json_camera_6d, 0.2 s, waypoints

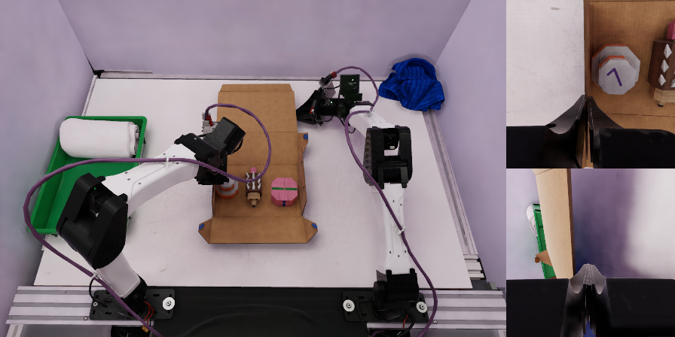R 128 -173 1171, -86 -13 50, 40 45 80, 0. L -106 29 979, -6 2 100, 100 3 6, 3. Camera 943, 0 -52 -85
{"right": {"position": [0.128, -0.173, 1.171], "rotation": [0.331, -0.882, 0.335, 0.397, 0.452, 0.799], "gripper": 0.000}, "left": {"position": [-0.106, 0.029, 0.979], "rotation": [0.029, -0.999, 0.026, 0.998, 0.030, 0.056], "gripper": 0.003}}

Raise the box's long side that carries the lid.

{"right": {"position": [0.126, -0.169, 1.175], "rotation": [0.335, -0.879, 0.339, 0.387, 0.457, 0.801], "gripper": 0.000}, "left": {"position": [-0.105, 0.031, 0.981], "rotation": [0.062, -0.997, 0.034, 0.997, 0.063, 0.039], "gripper": 0.000}}
